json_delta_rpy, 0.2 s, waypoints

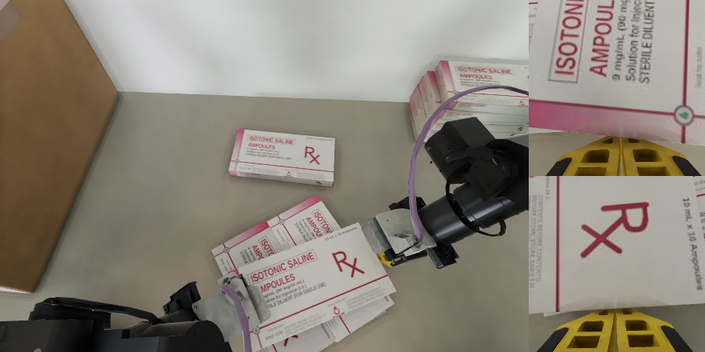R 181 -157 99, -25 54 -80, 92 39 -2, 0. L 75 66 100, 31 -46 -83, -85 -53 -3, 0. Camera 60 2 560, 47 7 -88, 8 -100 -4

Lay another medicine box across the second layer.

{"right": {"position": {"x": -27.5, "y": 5.6, "z": 1.1}, "rotation": {"roll": 3.0, "pitch": 0.5, "yaw": 3.6}}, "left": {"position": {"x": -14.9, "y": -44.8, "z": 29.3}, "rotation": {"roll": -9.4, "pitch": -1.7, "yaw": 3.5}}}
